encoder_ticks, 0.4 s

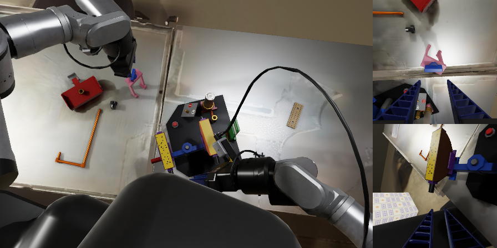R joints -42 -57 66 -109 74 -44 79, 189 -7 168, -22 77 -60, 58 -39 -72, 22. L joints -76 62 -86 -72 -84 -64 140, 440 297 163, 0 3 -100, 98 20 1, 50. Camera 140 -1 973, 23 9 -97, 35 -94 0
1576,1399,2804,803,2895,1547,2945,22,1178,2752,1069,1229,1087,1325,3642,50

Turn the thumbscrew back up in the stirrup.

1576,1399,2804,803,2895,1547,2945,22,1187,2738,1065,1247,1084,1333,3648,51
